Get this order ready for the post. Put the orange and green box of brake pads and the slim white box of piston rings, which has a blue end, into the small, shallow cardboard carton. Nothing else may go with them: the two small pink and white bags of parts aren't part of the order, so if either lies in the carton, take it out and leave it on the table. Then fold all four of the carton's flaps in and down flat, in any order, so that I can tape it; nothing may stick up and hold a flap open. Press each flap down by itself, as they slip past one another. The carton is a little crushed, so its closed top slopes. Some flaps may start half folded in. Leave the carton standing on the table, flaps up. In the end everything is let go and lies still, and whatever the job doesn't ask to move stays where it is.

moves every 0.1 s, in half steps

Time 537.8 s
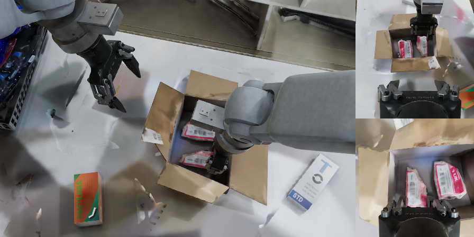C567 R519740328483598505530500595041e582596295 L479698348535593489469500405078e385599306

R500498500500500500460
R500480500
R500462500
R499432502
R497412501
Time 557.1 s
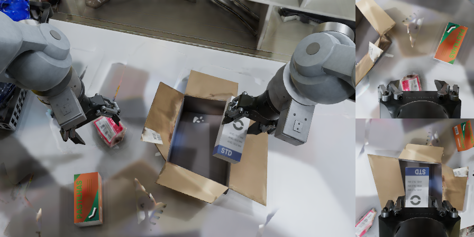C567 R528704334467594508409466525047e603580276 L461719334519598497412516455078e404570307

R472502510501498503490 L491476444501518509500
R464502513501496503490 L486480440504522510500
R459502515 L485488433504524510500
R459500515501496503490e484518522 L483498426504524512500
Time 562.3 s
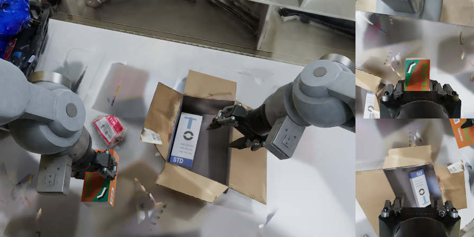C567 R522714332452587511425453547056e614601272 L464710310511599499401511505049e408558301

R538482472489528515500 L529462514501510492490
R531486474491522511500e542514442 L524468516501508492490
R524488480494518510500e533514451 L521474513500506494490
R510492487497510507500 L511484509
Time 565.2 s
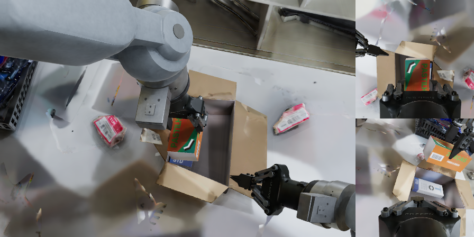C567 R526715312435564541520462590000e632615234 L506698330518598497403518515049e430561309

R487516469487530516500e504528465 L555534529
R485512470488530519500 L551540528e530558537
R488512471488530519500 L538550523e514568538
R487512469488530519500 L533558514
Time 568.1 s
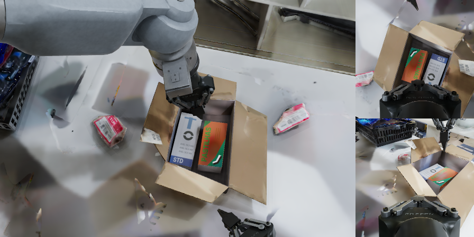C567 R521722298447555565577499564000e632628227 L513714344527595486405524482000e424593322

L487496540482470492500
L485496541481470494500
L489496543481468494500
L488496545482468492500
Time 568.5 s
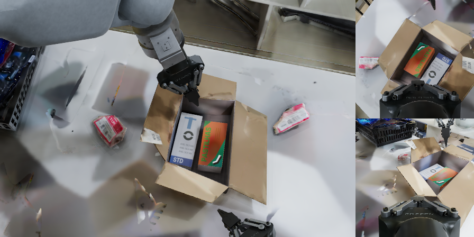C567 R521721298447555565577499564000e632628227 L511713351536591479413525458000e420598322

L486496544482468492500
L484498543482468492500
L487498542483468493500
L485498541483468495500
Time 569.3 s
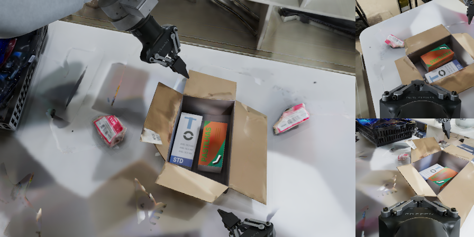C567 R521721298447555565577499564000e632628227 L506711365555580475442515420000e415609322

L487498540483470495500e506510502
L484500532486478496500
L487502525488482497500
L494502515494488498500
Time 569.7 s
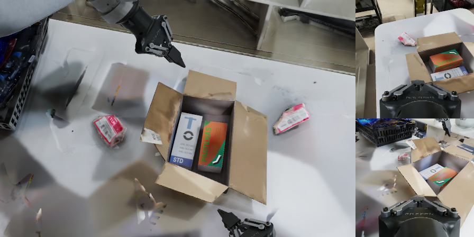C567 R521721298447555565577499564000e632628227 L504711372562575477458507409000e416611322

L495498513494490498500
L497498512493490497500e508496501
L496500516493488497500e510496502
L491502516494490500500
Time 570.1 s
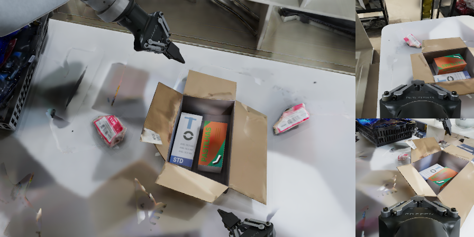C567 R521721298447555565577499564000e632628227 L504710374566572478466503406000e417612322

L491500516494488500500
L496502509496492500500
L498500504
hold
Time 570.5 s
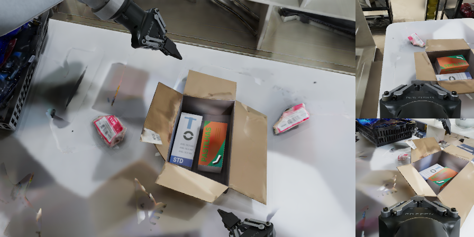C567 R521721298447555565577499564000e632628228 L503710376567572480470501405000e417613322

hold
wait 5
R500522500 L496526500
R503546499 L490554502
R495552511 L502566496
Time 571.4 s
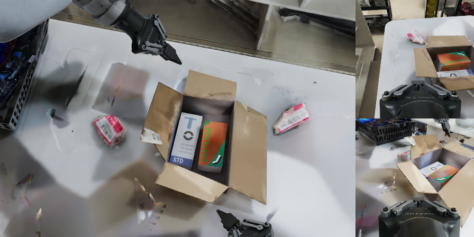C567 R520727299447554565577499564000e631631231 L502717376567571479470501405000e419617323

R487546521 L517558496
R478534532 L531548489
R477530534 L534542486e537512505
R487500525 L523508486e519482506
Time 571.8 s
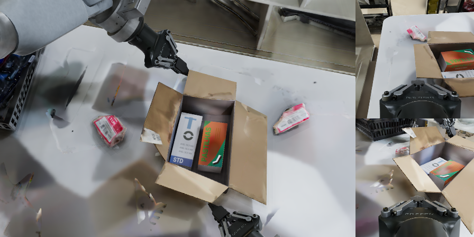C567 R517733304447555565577499564000e628636238 L509726373567571479470500405000e423621323

R500476515 L506482485
R501452513 L504452486
R496440516 L506444474
R496436531496496494500e510474487 L510450456500500504500
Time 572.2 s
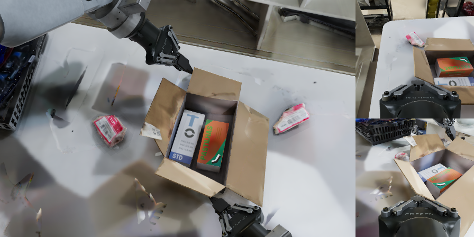C567 R517726306448556564577499564000e629633237 L509718371567572480471501404000e421613323

R499442543490492487500e507470499 L509460443502500512500e480414492
R499452560487490484500 L516478426503502514500e492422492
R495468563484486480500 L519494423503502514500
R493484564484484480500 L524514423501502518500
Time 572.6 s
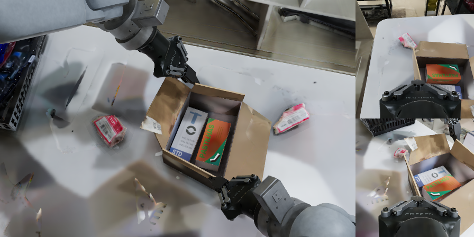C567 R516720315451572549570500571000e628627244 L513713360559579485473501404000e418598322

R494498565483484478500 L525528435504500521500
R497516555483486478500 L521536446505500519500
R496522550483486478500 L506542455504502517500
R500524530490492487500e467468569 L496536474501502509500
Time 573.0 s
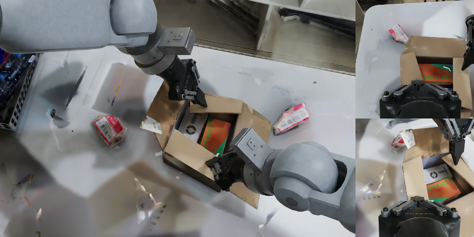C567 R514723324457584534563500578000e621624260 L516720351549586488473501404000e424594322

R499518519e480468542 L496526488
R506518500 L494516498
R505508498 L496508500
R516478502501498503500 L487472501
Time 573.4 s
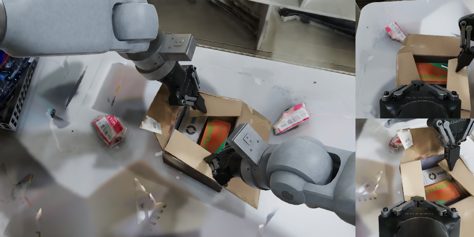C567 R515725325457584534562500579000e620620264 L516721350548587487473500404000e423595322

R528456505504496506500 L475440498501498498500
R548468514508496508500 L462434497500496496500
R558494511509494510500e526472453 L453450487498496495500
R569510512506494511500e525480452 L448468485497496497500
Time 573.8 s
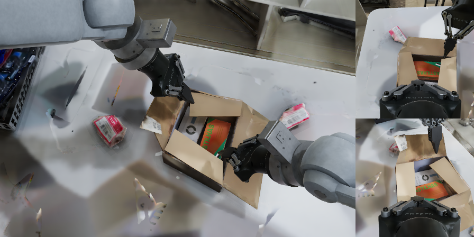C567 R523720327449578536557500582000e625615255 L508710350551585488476501403000e413588318

R572512515506494511500 L447476487499496497500
R573512518508494512500 L447484487500498496500e439496475
R572512515509494510500 L446490488500498496500e439502475
R572514515507496509500 L447494487497498497500
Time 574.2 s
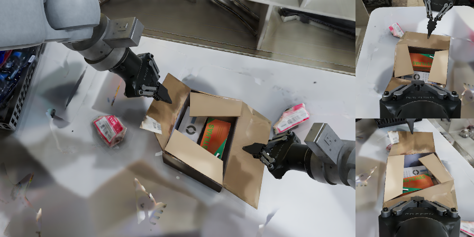C567 R534720330441572537552500585000e628615247 L498707348553584489478501402000e402587313

R570514514506494511500 L449494487497498497500
R566514514506496511500 L450500490499496497500
R560514512505498509500 L458500491
R546512509504496506500 L467500491499498497500
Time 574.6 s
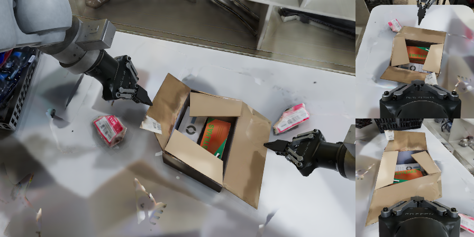C567 R546722332432563537548500588000e630616243 L487706347555583490481501402000e394587309

R528508505 L483498495
R522508505501500503500e502512490 L483502495
R519504501503498503500e502514490 L483500495
R526506505503500503500 L480500496501500498500
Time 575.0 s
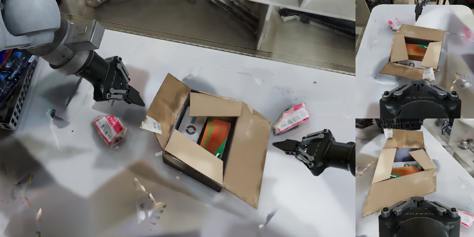C567 R551723333430561537546499589000e630618242 L484706346556582490481501402000e390587307

R519502506 L484500496
R517504505501498503500 L487500495
R516500504 L487500495499500497500
R517504505501500503500 L487500495
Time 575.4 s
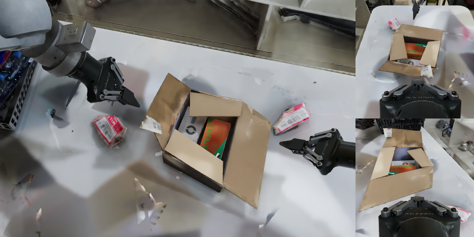C567 R554723334428559537545499589000e630619242 L481706346558581490481501402000e388587305

R509502504 L488502497
R506502502 L494500500
hold
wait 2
R496520494 L503506514500502500500
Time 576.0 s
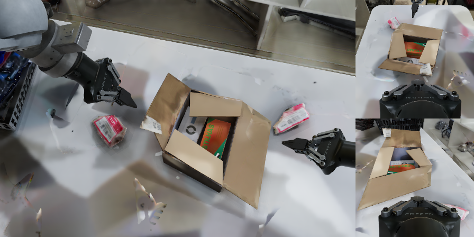C567 R555724334428558537545499589000e630620243 L480707346558581489481500402000e388588305

R494542489 L509512530500506500500
R482550492 L512516538502508501500
R471544503 L512516538502506501500
R460534512 L514520530500506500500
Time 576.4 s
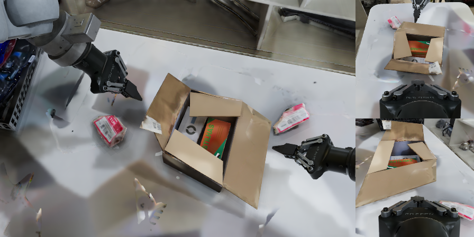C567 R551732334428559537545499589000e628623247 L483710351557581486475501403000e394590310

R462530514 L518522525
R473504502 L520524515500502500500
R487478490 L521526507
R494456489 L522528500
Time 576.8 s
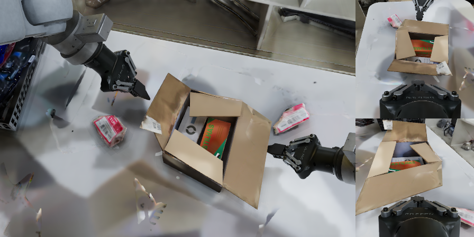C567 R546732334428559537545500589000e627624248 L486715354556581485474500404000e400593314

R492446492e515484465 L521528496
R480438496e513486469 L521504487
R470434498 L520482483
R458438502502498501500 L532468481502502501500
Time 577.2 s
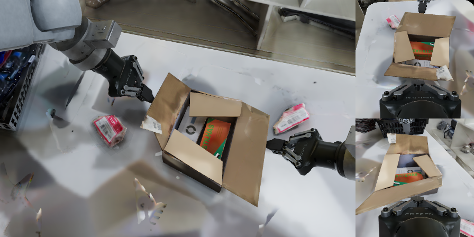C567 R543721333428559537545500589000e629620244 L490715352556582485474501403000e402593315

R455442505501496498500 L543464481
R447454508496494488500 L557466478501504503500
R439466511493494480500 L559474477500504504500
R428482516493492480500 L552488479501504503500e524496510
